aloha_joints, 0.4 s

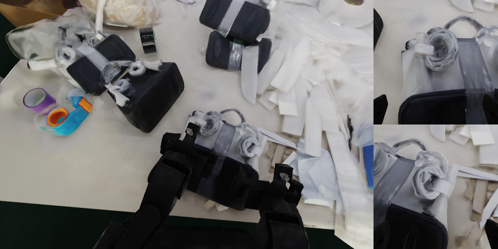R joints -4 1 26 -121 16 -27 76, 394 -122 141, 80 -7 -60, -10 -100 -1, 99. L joints 22 -11 -31 110 16 13 -73, 467 55 144, 69 -31 -66, -41 -91 0, 98. Camera 308 54 639, 41 5 -91, 4 -100 -3
[0.386, -0.196, -0.541, 1.912, 0.280, 0.232, -1.280, 0.98, -0.073, 0.021, 0.461, -2.121, 0.285, -0.479, 1.330, 0.99]

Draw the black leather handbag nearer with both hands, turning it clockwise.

[0.382, -0.200, -0.535, 1.916, 0.275, 0.235, -1.281, 1.00, -0.073, 0.032, 0.463, -2.128, 0.282, -0.479, 1.328, 1.00]
